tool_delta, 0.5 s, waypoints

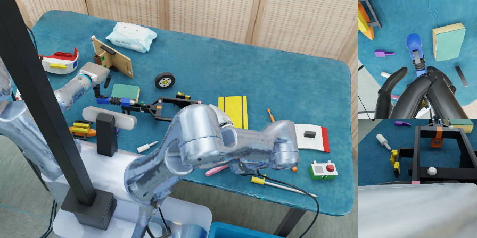R 67 1022 736, -89 45 7, 8 0 100, 4, tips -3 101 102, -23 107 135, -25 80 84, -39 82 69, -57 80 62. L -251 938 812, 41 91 -5, 27 -7 96, 32, tips 27 92 116, 56 118 141, 46 80 85, 53 84 62, 67 80 48. Camera 1058, 1 80 59, 100 -1 0

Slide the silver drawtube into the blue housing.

R500500500500500500496t500500500i500500500 L481488496499519549510t500499501i500501500
